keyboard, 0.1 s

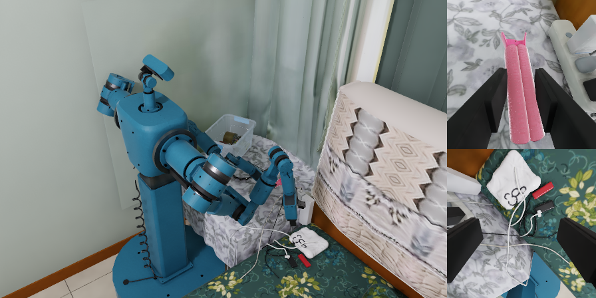R 286 1145 1185, 21 97 14, -10 16 -98, 72. L 239 1238 1507, 67 70 24, 43 -11 -90, 25. Camera 1314, 0 56 83, 100 0 0

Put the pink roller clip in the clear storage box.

L> a3 r20 w8 q2 x25
